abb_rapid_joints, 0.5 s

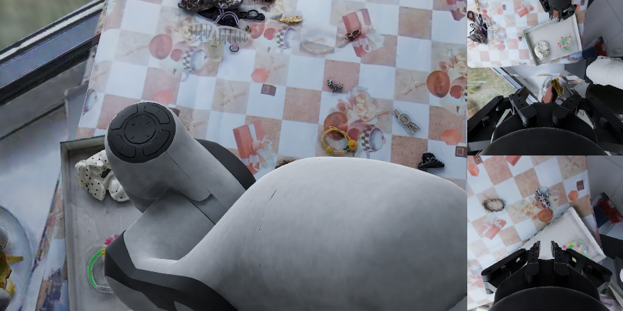R joints 23 7 27 -145 -7 151 123, 288 44 100, 0 -1 -100, -93 37 0, 26. L joints -1 -41 -1 -152 0 113 45, 335 300 328, 3 1 -100, -100 4 -2, 85. Camera 86 -73 952, 34 5 -94, 14 -99 0
T_ROB_R: MoveAbsJ [23.1,7.2,26.9,-145.2,-7.4,151.0,123.0], vmax, fine, tool0;
T_ROB_R: g_MoveTo 25.7;
T_ROB_L: MoveAbsJ [-0.8,-41.3,-1.0,-152.5,0.1,112.6,45.3], vmax, fine, tool0;
T_ROB_L: g_MoveTo 84.9;

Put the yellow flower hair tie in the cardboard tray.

T_ROB_R: MoveAbsJ [10.2,4.4,17.1,-147.8,-2.6,151.8,99.1], vmax, fine, tool0;
T_ROB_R: g_MoveTo 25.6;
